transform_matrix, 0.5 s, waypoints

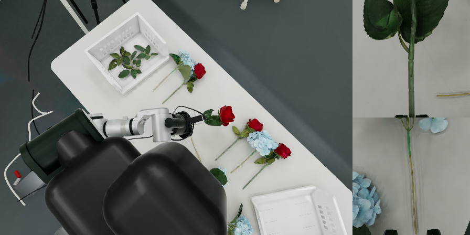R 21 -260 141, 36 -24 -90, -91 -32 -28, 23. L 287 75 151, 43 -25 -87, -49 -87 1, 4. Camera 153 20 1056, 13 13 -98, 72 -69 0
right matrix: 0.220 -0.906 0.362 0.021 -0.917 -0.319 -0.239 -0.260 0.332 -0.280 -0.901 0.141; gripper: 0.023
left matrix: 0.759 -0.489 0.429 0.287 -0.422 -0.872 -0.248 0.075 0.495 0.007 -0.869 0.151; gripper: 0.004

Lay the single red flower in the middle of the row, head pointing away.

right matrix: 0.220 -0.906 0.362 0.021 -0.917 -0.318 -0.239 -0.260 0.332 -0.279 -0.901 0.141; gripper: 0.024
left matrix: 0.835 -0.279 0.475 0.358 -0.241 -0.960 -0.141 0.060 0.495 0.003 -0.869 0.140; gripper: 0.000
